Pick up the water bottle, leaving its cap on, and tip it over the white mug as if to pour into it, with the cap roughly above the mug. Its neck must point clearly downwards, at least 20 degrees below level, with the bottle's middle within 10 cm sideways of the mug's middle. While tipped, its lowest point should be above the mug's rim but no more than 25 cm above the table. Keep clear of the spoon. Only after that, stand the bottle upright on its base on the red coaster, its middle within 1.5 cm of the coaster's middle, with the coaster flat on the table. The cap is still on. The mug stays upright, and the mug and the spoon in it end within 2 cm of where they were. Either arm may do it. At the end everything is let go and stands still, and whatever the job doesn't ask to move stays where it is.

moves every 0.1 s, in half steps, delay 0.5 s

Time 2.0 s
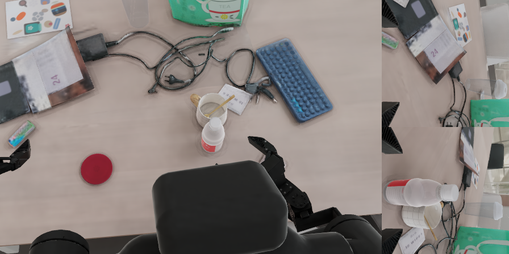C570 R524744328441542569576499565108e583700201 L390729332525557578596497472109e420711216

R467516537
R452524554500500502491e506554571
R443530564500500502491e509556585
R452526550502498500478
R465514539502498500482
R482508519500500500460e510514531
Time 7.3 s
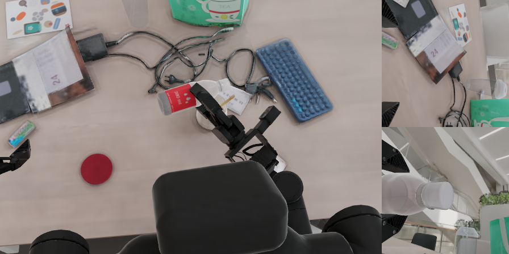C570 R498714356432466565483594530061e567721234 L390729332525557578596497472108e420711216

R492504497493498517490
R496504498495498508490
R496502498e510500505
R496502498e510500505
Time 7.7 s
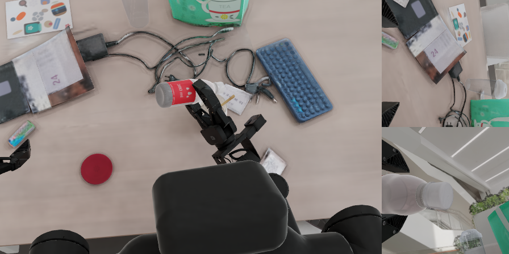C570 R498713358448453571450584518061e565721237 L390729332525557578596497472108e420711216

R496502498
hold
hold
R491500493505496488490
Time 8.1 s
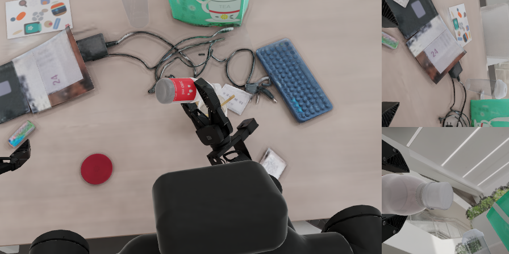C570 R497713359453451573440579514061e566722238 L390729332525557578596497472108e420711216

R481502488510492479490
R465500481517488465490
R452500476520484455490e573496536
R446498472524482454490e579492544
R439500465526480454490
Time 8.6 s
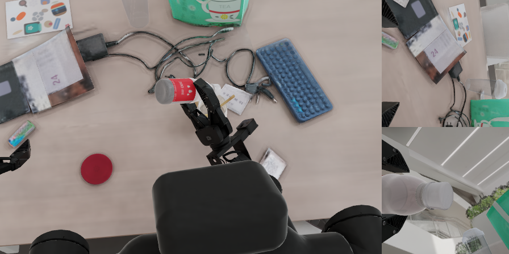C570 R497713358451452573441580514061e568722239 L390729332525557578596497472108e420711216

R433500463526482456490
R435500465527484458490
R433500463529482458490e526494546
R429502460529482458490e522492552
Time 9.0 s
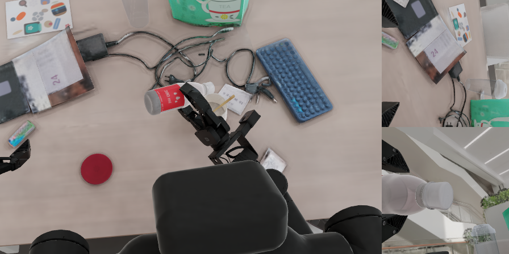C570 R489714355433459563463591519061e576721243 L390729332525557578596497472108e420711216

R427502460533482461490
R425504460533482461490
R427508460533482461490
R427504458535482463490
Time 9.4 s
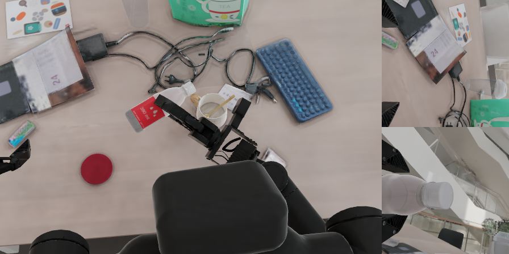C570 R476716347415474547490594534061e583720250 L390729332525557578596497472108e420711216

R427508460537482465490
R427510460539480467490
R429512462539480467490
R431514462539482467490
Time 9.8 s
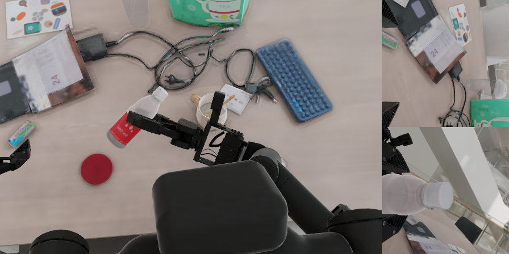C570 R461719339405493532512583554061e585719261 L390729332525557578596497472108e420711216

R435516465541482469490
R439522465542480471490
R446532472542482471490
R450538474542482471490
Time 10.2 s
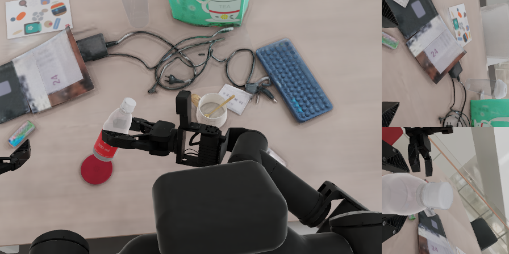C570 R449723332403510522523564573061e582718270 L390729332525557578596497472108e420711216

R456548476540484475490
R461558481538484479490
R475566484521490488490
R485562489506496496490
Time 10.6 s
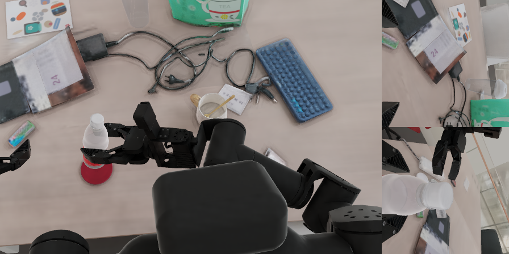C570 R435729325406530515524530592061e574715283 L390729332525557578596497472108e420711216

R494552496
R498540496
R498522496
R498516498
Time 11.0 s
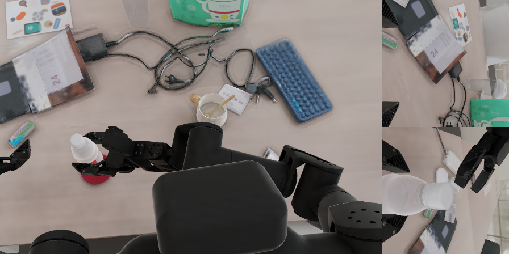C570 R428738322410541515518502598061e568712291 L390729332525557578596497472108e420711216

R498508496e500496506
R498502498e501496508
hold
hold
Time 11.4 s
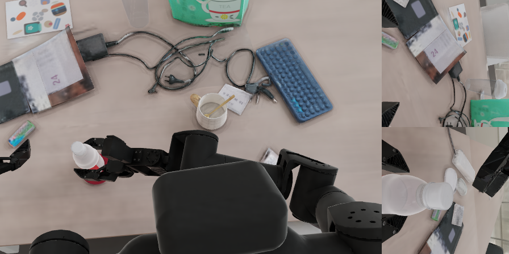C570 R426749321411543515516499599061e566712290 L390729332525557578596497472108e420711216

hold
hold
R502500500500502500540
R502500500500502500540
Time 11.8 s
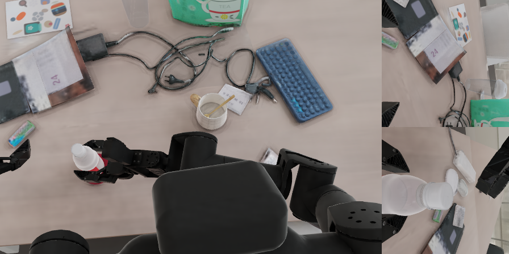C570 R426750320411542514516500599061e566712290 L390729332525557578596497472108e420711216

R510496497500500500540
R516494495500500500527
R541480493500500500513
R559468491498500500505
R579452490
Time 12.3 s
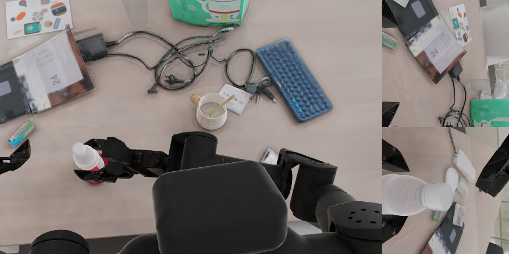C570 R426750321411542515516499599072e567712290 L390729332525557578596497472108e420711216

R587440487
R573444490
R553456494
R524476496
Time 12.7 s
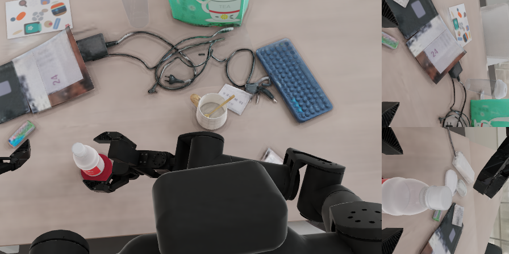C570 R430748319410542514516499599107e570712290 L390729332525557578596497472108e420711216

R508494501
hold
hold
hold
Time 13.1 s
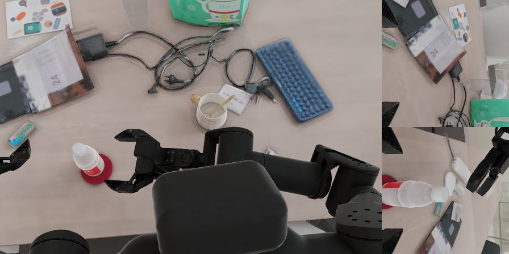C570 R445737317410542514516500599108e586709290 L390729332525557578596497472108e420711216

hold
hold
hold
hold
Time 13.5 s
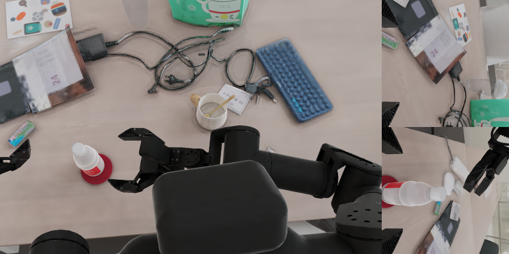C570 R448734317410542514516500599108e588708290 L390729332525557578596497472108e420711216

hold
hold
hold
hold
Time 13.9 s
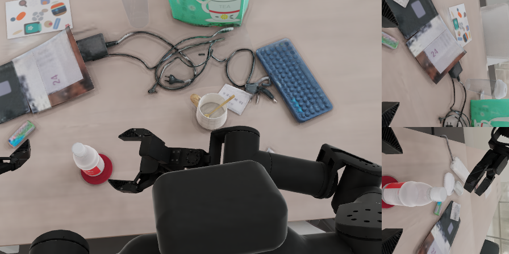C570 R448735317410542514516500599108e588708290 L390729332525557578596497472108e420711216

hold
hold
hold
hold
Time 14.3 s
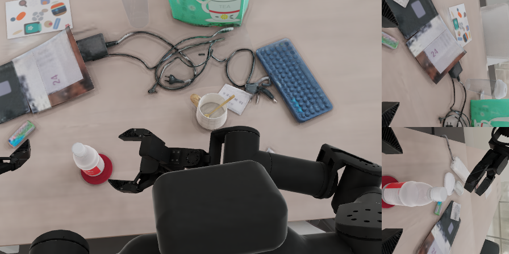C570 R448735317410542514516500599108e588708290 L390729332525557578596497472108e420711216

done
